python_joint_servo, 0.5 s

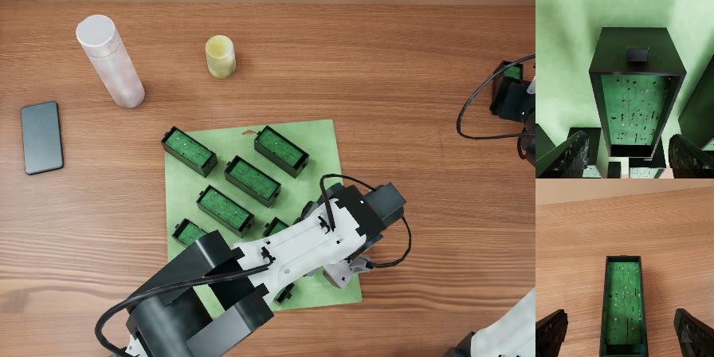R joints -22 117 68 14 -7 -7, 507 -439 87, 80 -19 -57, -23 -97 0, 75. L joints -58 115 79 -61 -18 70, 230 -4 63, 21 29 -93, -80 61 1, 47. Camera 45 49 863, 35 -1 -94, -2 -100 1
right.servo_j([-0.384, 2.036, 1.179, 0.247, -0.118, -0.122])
right.gripper.move(0.075)
left.servo_j([-1.006, 2.005, 1.380, -1.063, -0.319, 1.213])
left.gripper.move(0.047)

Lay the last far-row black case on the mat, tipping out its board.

right.servo_j([-0.393, 2.164, 1.136, 0.386, -0.130, -0.132])
right.gripper.move(0.076)
left.servo_j([-1.005, 1.976, 1.426, -1.143, -0.318, 1.207])
left.gripper.move(0.048)
